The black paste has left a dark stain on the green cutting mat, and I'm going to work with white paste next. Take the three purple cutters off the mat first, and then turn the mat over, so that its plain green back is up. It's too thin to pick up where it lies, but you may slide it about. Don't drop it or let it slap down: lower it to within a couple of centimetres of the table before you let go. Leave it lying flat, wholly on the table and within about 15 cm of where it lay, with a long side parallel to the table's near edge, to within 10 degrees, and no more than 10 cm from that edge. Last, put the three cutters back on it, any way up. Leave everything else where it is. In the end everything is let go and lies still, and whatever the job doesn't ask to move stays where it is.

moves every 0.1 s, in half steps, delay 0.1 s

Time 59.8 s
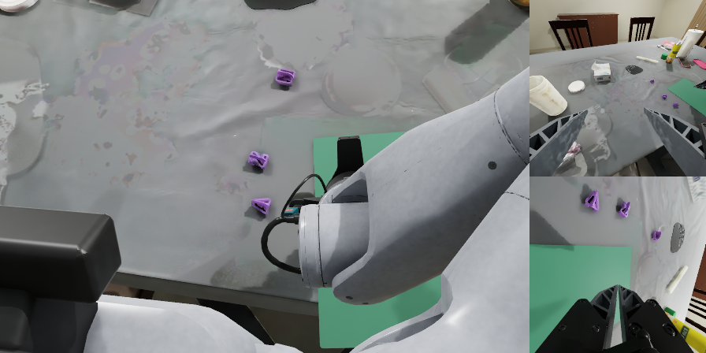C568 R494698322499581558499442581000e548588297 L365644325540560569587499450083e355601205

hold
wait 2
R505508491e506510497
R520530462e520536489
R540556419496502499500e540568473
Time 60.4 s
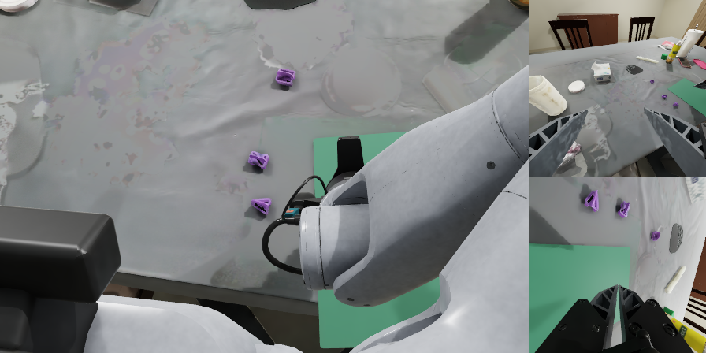C568 R495698321499580560498440580000e548590296 L365644325540560569587499450083e355601205

R553570372491502497500e554590455
R554568340490502500500e557596436
R546556321486504500500e555590424
R537534326486504500500e546574422
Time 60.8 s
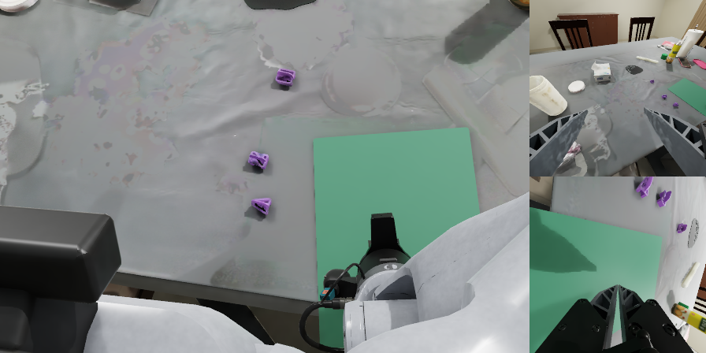C568 R503709297499581559497441581000e557605288 L365644325540560569587499450083e355601205

R525516354488504500500e535552430
R515506402490502500500e521530452
R505502457494502501500e509510478
R502502489
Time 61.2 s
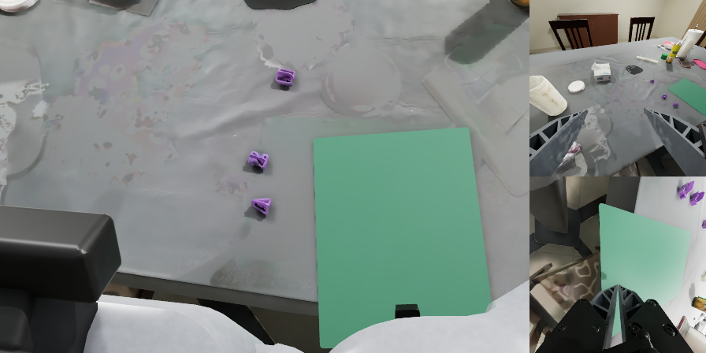C568 R508712274499584553499446584000e563615277 L365644325540560569587499450083e355601205

hold
hold
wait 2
R500500502500500500540
R499500504500498500540
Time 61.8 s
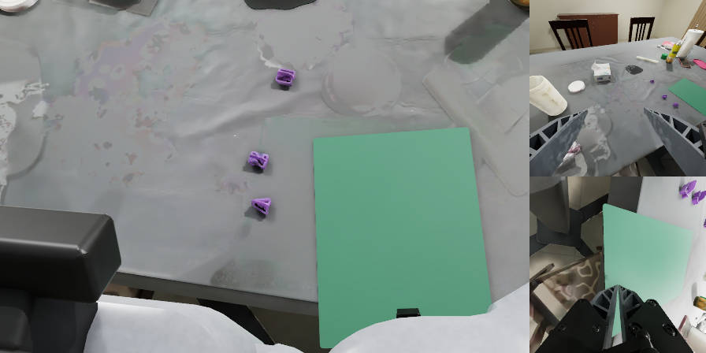C568 R508712273499585553499447585006e564616276 L365644325540560569587499450083e355601205

R499500504500498500540
R498500502500500500532
R500500500500500500518
R500500500500500498507
